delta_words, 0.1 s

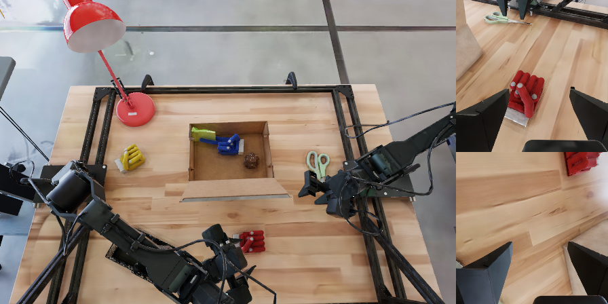R 252 754 185, -51 85 -10, -85 -48 21, 61. L 52 721 27, 72 60 35, 42 2 -91, 65. Camera 834, 1 92 40, 100 -1 0

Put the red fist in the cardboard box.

R right 1 down 11 away 26 tipaway 5 ccw 2 tipright 7 open 1 L tipaway 0 open 1
